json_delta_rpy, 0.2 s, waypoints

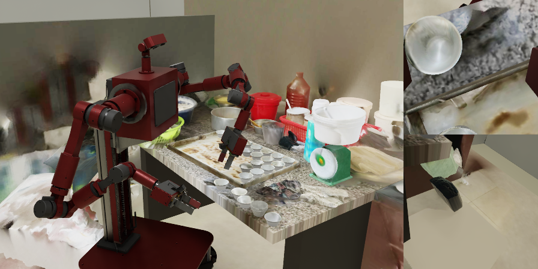R 395 -439 79, 93 -3 -36, 9 -95 31, 92. L 400 -74 102, -31 -22 -92, -58 81 0, 75. Camera 850 -1618 820, -32 88 -34, 94 34 0

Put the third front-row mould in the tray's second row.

{"right": {"position": {"x": 0.3, "y": 0.0, "z": 0.3}, "rotation": {"roll": -0.1, "pitch": 0.0, "yaw": 0.0}}, "left": {"position": {"x": -0.6, "y": -42.7, "z": -5.0}, "rotation": {"roll": 0.5, "pitch": -0.5, "yaw": 2.2}, "grip": 0.81}}
